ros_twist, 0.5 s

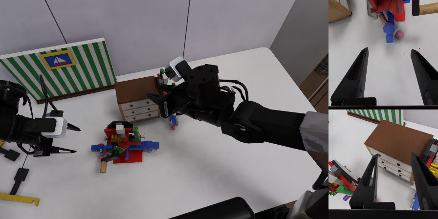R 390 -39 207, 75 53 -40, 50 -84 -19, 40. L 341 200 136, -1 -61 -79, -95 26 -19, 53. Camera 58 25 663, 51 -13 -85, -26 -97 0

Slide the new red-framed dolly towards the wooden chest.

right_twist: {linear: {x: -0.038, y: 0.044, z: 0.000}, angular: {x: 0.16, y: -0.15, z: 0.39}}
right_gripper: {position: 0.040}
left_twist: {linear: {x: 0.018, y: 0.104, z: -0.058}, angular: {x: 0.40, y: -0.16, z: -0.09}}
left_gripper: {position: 0.053}
